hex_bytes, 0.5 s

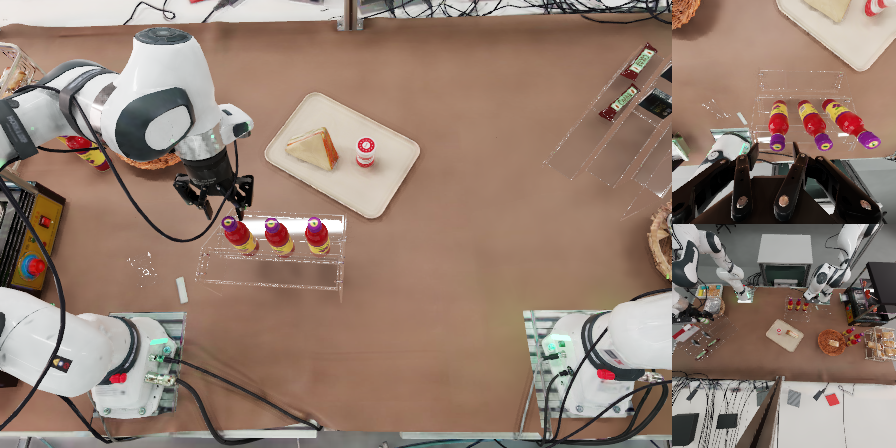R -237 725 275, -1 94 -34, 100 0 -3, 58. Camera 1008, -3 94 33, 100 3 0

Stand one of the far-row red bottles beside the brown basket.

80980889880080080056C
